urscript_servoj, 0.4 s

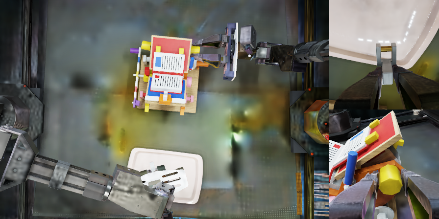R joints -47 21 53 -43 -79 17, 188 -78 112, 7 100 -1, 99 -7 -14, 23. L joints -19 29 -14 1 80 54, -143 30 97, 5 9 -99, -27 96 7, 10. Camera -6 -4 846, 4 1 -100, 1 -100 -1
servoj([-0.8153, 0.3654, 0.9296, -0.7420, -1.3766, 0.3032]) # right
rq_move(160) # right
servoj([-0.3327, 0.5016, -0.2491, 0.0144, 1.4000, 0.9436]) # left
rq_move(216) # left

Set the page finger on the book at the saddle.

rq_move(255) # right
servoj([-0.0294, 0.3298, -0.3204, -0.1295, 1.6287, 1.3538]) # left
rq_move(255) # left
